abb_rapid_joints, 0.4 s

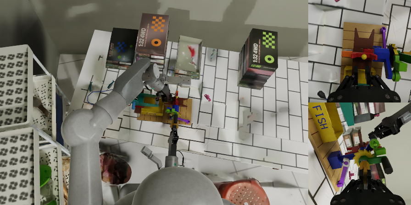R joints 4 19 -67 -100 -37 65 -41, 405 -49 106, 100 -8 0, -1 -20 98, 6. L joints -95 4 117 -47 -58 25 -60, 543 -27 144, 0 -41 -91, -100 0 0, 14. Camera 68 54 1236, 38 -1 -93, 2 -100 2
T_ROB_R: MoveAbsJ [3.6,18.7,-67.1,-100.1,-37.2,65.5,-40.9], vmax, fine, tool0;
T_ROB_R: g_MoveTo 5.6;
T_ROB_L: MoveAbsJ [-95.3,4.3,116.7,-46.6,-58.4,25.1,-60.2], vmax, fine, tool0;
T_ROB_L: g_MoveTo 14.2;

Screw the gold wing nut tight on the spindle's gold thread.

T_ROB_R: MoveAbsJ [2.1,18.0,-65.2,-100.0,-41.0,64.3,-38.0], vmax, fine, tool0;
T_ROB_R: g_MoveTo 0.0;
